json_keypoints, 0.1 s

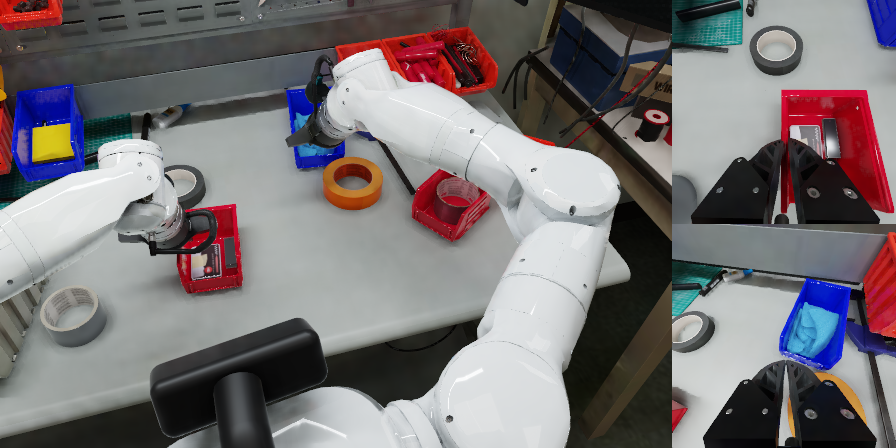R 663 -270 117, 63 8 -77, 11 -99 -1, 0. L 544 13 65, 45 -10 -89, -21 -98 1, 3. Camera -161 17 828, 62 -26 -74, -38 -93 0
{"right": {"points": [587.1, -279.2, 209.3, 661.5, -259.7, 116.7, 663.8, -279.6, 116.5]}, "left": {"points": [490.5, 24.9, 172.0, 541.6, 1.3, 65.4, 546.5, 24.2, 65.3]}}

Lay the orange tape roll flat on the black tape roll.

{"right": {"points": [573.2, -298.3, 201.9, 646.0, -259.6, 109.6, 651.8, -320.4, 108.9]}, "left": {"points": [490.6, 24.8, 172.0, 542.0, 2.8, 65.4, 546.2, 22.4, 65.2]}}
